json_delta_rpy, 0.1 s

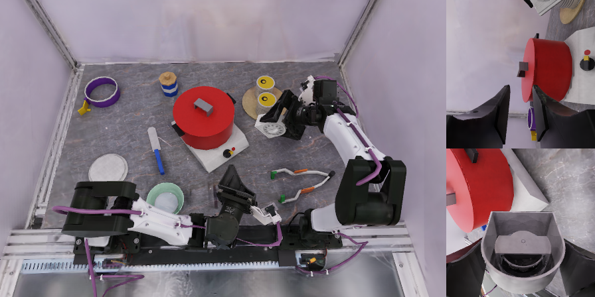R 329 -212 155, 49 56 -67, -18 -69 -70, 79. L 145 -77 200, 91 -40 -2, -9 -14 -99, 29. Camera -150 -31 903, 47 -2 -88, -2 -100 1

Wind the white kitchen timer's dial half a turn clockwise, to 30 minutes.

{"right": {"position": {"x": 8.7, "y": -11.3, "z": -4.3}, "rotation": {"roll": -3.7, "pitch": 1.3, "yaw": 1.3}, "grip": 0.44}, "left": {"position": {"x": -0.4, "y": 0.2, "z": 1.4}, "rotation": {"roll": -0.4, "pitch": 0.1, "yaw": 0.1}, "grip": 0.35}}
